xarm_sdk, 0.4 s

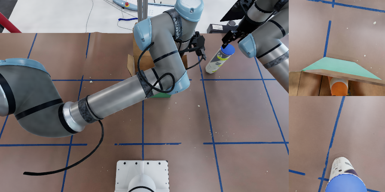R 669 -467 239, 0 0 -100, 24 -97 0, 88. L 537 -138 236, 0 -1 -100, -99 -14 0, 22. Camera 188 -8 796, 35 -1 -94, -2 -100 1
right.set_servo_cartesian([669.2, -466.5, 238.7, 179.9, 0.0, 13.9])
right.set_gripper_position(850)
left.set_servo_cartesian([536.9, -138.4, 236.0, -179.9, -0.6, -81.7])
left.set_gripper_position(212)

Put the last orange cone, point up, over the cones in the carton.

right.set_servo_cartesian([669.5, -467.0, 237.7, 179.9, 0.1, 13.9])
right.set_gripper_position(848)
left.set_servo_cartesian([535.4, -137.3, 231.1, -179.9, -0.6, -81.7])
left.set_gripper_position(357)
